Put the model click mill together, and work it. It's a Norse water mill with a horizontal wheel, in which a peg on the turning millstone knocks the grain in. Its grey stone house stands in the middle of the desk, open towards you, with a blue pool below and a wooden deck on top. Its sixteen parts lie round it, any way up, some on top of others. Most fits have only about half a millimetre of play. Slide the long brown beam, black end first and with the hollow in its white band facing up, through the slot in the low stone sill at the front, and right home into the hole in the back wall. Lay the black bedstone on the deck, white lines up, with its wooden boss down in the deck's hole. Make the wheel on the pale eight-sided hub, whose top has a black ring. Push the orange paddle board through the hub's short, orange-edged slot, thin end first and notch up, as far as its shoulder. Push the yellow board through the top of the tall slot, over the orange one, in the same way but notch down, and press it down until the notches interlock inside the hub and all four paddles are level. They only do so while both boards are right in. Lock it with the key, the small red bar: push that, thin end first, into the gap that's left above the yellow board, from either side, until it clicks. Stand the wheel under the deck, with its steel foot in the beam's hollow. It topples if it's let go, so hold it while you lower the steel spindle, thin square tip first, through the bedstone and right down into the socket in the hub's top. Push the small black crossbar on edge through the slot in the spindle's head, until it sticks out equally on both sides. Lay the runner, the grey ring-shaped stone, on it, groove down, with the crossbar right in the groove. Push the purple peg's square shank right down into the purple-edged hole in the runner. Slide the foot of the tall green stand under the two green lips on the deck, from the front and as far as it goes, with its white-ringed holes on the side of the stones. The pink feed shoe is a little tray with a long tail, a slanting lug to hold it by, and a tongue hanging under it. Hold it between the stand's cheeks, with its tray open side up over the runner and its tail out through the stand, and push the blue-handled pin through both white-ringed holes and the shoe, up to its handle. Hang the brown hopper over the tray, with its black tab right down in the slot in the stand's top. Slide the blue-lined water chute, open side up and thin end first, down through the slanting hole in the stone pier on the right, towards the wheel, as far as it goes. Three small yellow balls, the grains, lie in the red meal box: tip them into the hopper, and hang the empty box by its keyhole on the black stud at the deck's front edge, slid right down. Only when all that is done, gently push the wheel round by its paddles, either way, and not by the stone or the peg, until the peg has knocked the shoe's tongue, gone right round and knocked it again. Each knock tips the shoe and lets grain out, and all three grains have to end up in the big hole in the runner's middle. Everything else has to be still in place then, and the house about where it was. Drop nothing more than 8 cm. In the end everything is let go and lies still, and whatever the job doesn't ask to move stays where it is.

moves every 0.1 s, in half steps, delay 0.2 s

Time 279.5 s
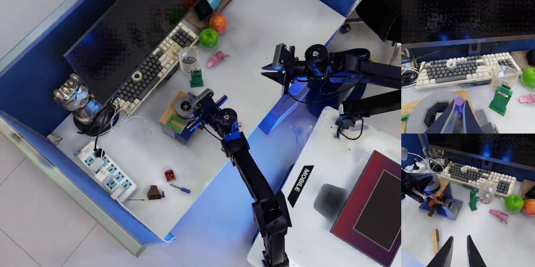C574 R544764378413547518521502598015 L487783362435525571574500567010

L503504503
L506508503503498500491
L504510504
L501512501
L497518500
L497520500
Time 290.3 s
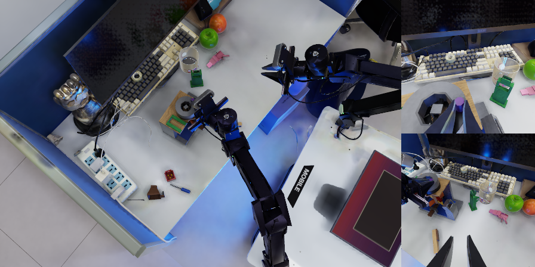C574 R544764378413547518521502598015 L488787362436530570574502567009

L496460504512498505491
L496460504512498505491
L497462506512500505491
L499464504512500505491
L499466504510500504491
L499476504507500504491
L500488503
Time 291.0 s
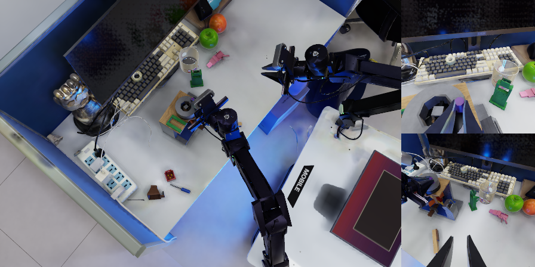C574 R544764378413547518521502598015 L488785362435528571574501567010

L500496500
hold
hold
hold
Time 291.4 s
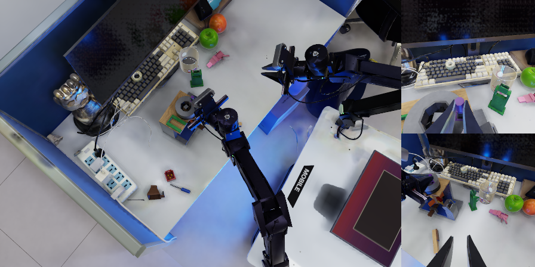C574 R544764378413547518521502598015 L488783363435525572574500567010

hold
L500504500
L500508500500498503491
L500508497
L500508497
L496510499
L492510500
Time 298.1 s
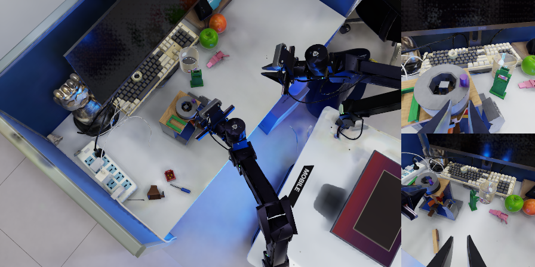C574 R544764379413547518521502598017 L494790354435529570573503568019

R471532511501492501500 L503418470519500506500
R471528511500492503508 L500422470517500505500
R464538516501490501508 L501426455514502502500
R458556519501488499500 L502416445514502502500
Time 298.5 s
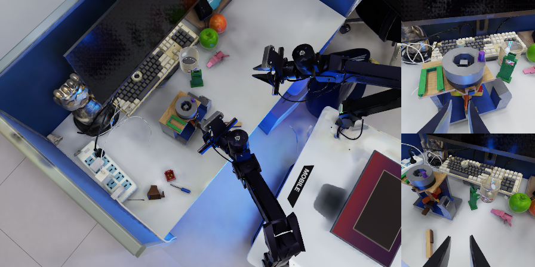C574 R538774382414548514517502598023 L496789342434535567572504569019

R472534510501490501500 L500424467516500503500
R472530510502490504508 L501432466513502504500
R464540516503490503508 L501430452511502502500
R460556518503488500500 L497420441514500502500
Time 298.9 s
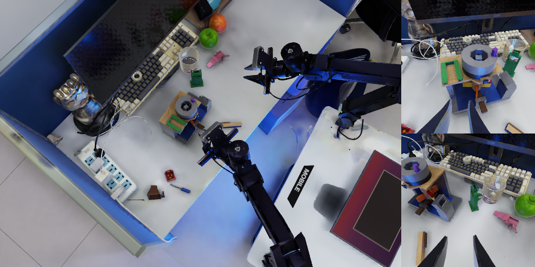C574 R532783385413549510512502599030 L496785331435539566572503569019

R474534511501490501500 L498430466514502505500
R472530510500490503500 L500436467513502504500
R464538516501488501500 L501432455510502504500
R458550519501486501500 L499422442510502504500
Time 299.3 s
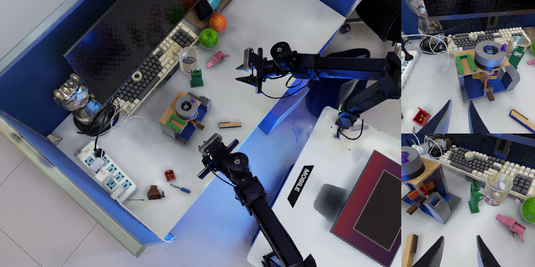C574 R526792389413550505507501600036 L496780320436542565572502570019

R471528511503490503500 L498434466510504507500
R471526508503490503500 L500438465509504505500
R462534515503488503500 L499434453509504505500
R460552518501488501500 L497422441510502507500
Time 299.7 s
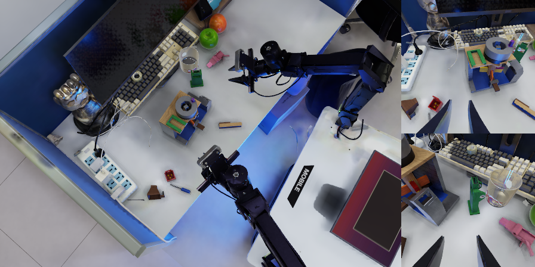C574 R520800392414551500501501600036 L496776309438546563571501570019

R474532511501490501500 L498432466512504508500
R472528510502490504500 L500432467512504508500
R462536515502490504500 L498430455512504508500
R462548515500490500500 L496422448512502511500
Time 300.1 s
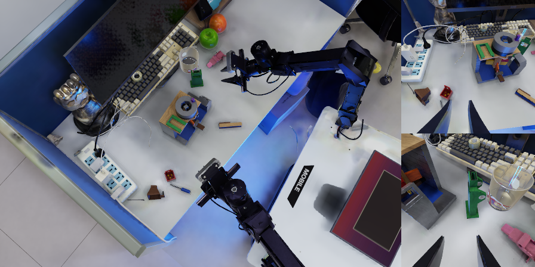C574 R513809395414551495495501600036 L497772298439550562571499570019

R472530510501492501500 L497432468512504511500
R476522505501492501500 L498444493511504512500
R475520504501494501500 L499448507512506514500
R477522501500494500500 L496446510513504515500
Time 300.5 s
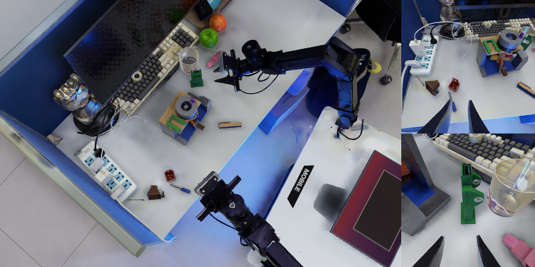C574 R507817398414551491490501600036 L497769288440552561570498571019

R482518499 L495446512515504516500
R484514497 L495444512515502516500
R486510498 L494446513515502516500
R489508498500496503500 L493456510511502512500
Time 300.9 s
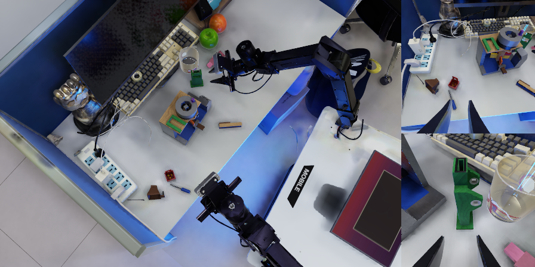C574 R503821399415551490488500599036 L497768288441552561571498570019

R489508498 L496474504506502508500
R489508498 L499486504
R489506498500496500500 L500494503
R494502497
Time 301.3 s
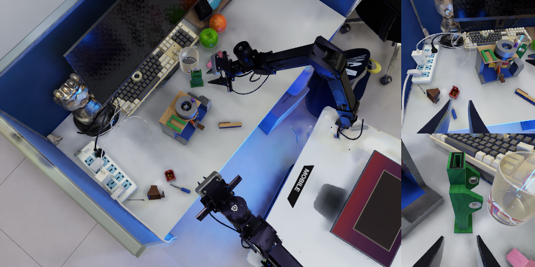C574 R501824399415551489488500599036 L496763289439546564572498570019

R500502494
R503504494
R503504494
R501502496
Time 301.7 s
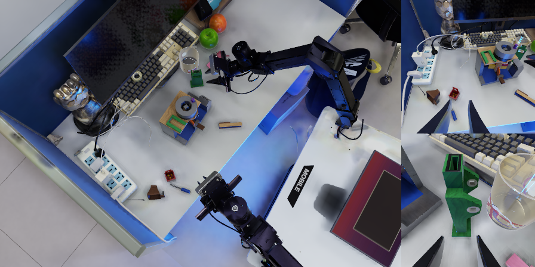C574 R500824399414550489487500599036 L496762289438545565572498570019

R501502496
R501502496
hold
hold
R486508498
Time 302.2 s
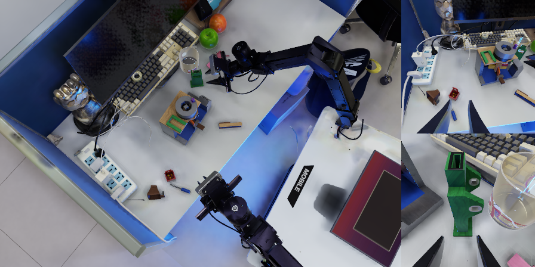C574 R500824399415551488486500599036 L496762289439545565572498569019

R473516497499502501500
R476516497
R480510501
R479502505
R480504504
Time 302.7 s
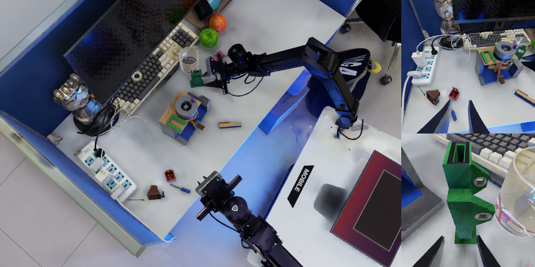C574 R497827398415551487485501599036 L496762289439545565572498569019

R483504504
R489504503
R489504503
R486504504
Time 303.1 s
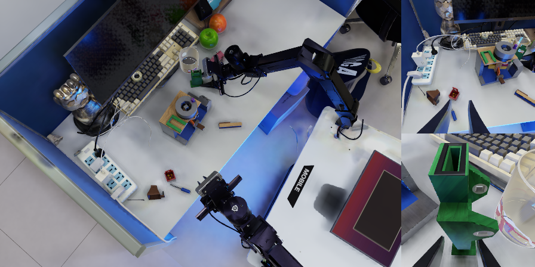C574 R493829397415551487485501599036 L496762289439545565572498569019

R486502504
R492500503
R496500504
R497498506500502500470
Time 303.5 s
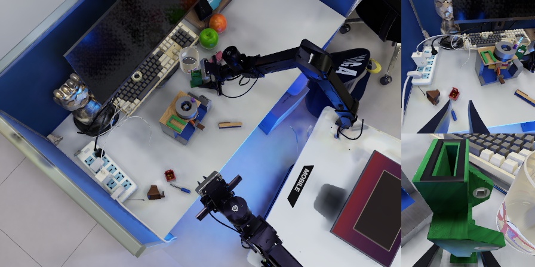C574 R492830397415550487485501599036 L496762289439545565572498569019

R497498506500502500470
R499498504500502500484
R500500503500502500491
R500500503500502500491
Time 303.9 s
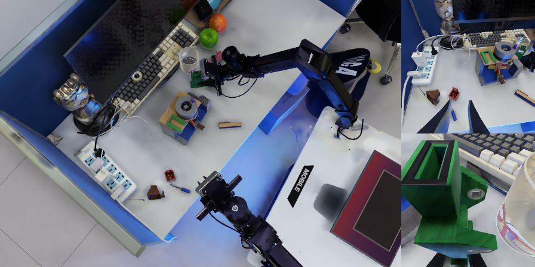C574 R491830397415550487485501599016 L496762289439545565572498569019

R500500503500502500491
hold
hold
hold
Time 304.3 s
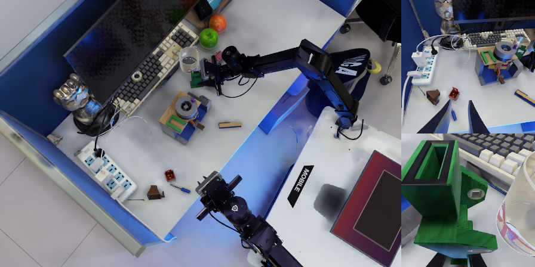C574 R491830397415550487486501599016 L496762289439545565572498569019

hold
hold
R500482497 L500476500
R501464493499498499490 L500452500
R512444484499502499490 L501440501
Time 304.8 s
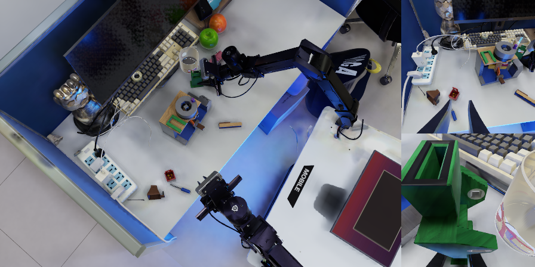C574 R491830398415551488486501599016 L496761289438545565572498569019

R519430476499506501490 L503446500
R525430466500508503490 L503472497
R531436463499512501490 L501496496
R530440467499512501490 L500510494496498496500
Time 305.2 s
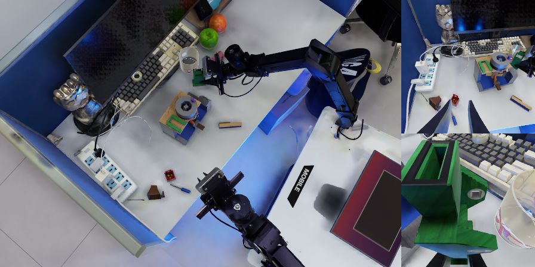C574 R494821395415551490489501599016 L496750290438543566573499569019

R530440467499514501490 L498506496
R534442466500516500490
R534442463500516500490
R529442459499516501490
